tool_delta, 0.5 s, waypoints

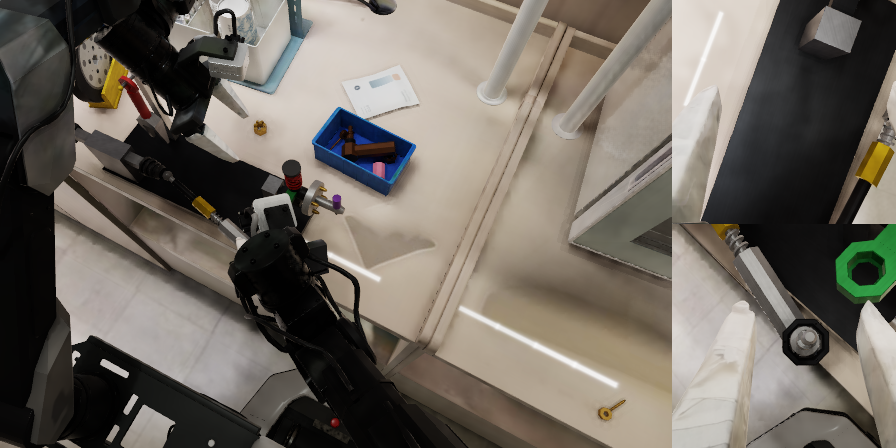R -103 584 225, -38 61 70, 92 20 33, 44. L -144 543 375, 53 83 -15, -8 -13 -99, 79. Camera 695, 0 92 39, 100 0 0

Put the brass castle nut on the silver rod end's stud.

R421504518507549501504 L482405541538479449501
